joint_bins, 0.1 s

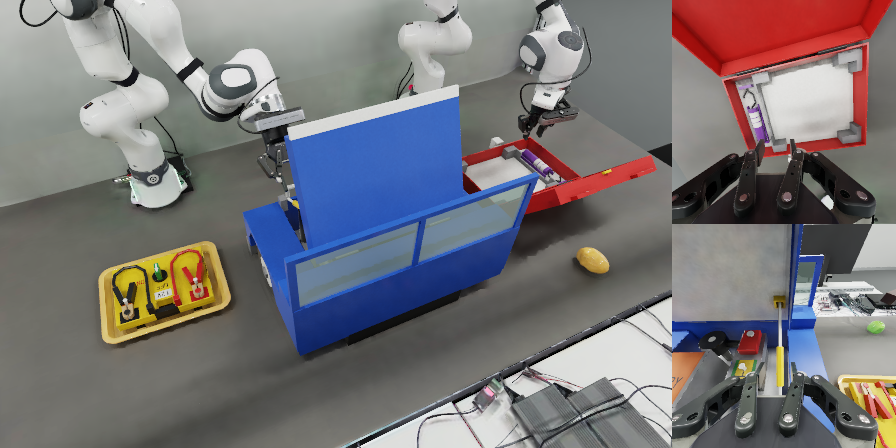R joints 21 -10 19 -140 -72 151 101, 474 -190 307, 75 0 -66, 0 -100 0, 42. L joints -31 -5 45 -140 15 129 14, 426 661 181, -12 11 -99, -18 -98 -8, 42. Camera 1335 -459 1077, -64 29 -71, 41 91 0

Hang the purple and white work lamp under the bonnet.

128 128 128 128 128 128 128 127 131 135 129 129 122 131 132 126
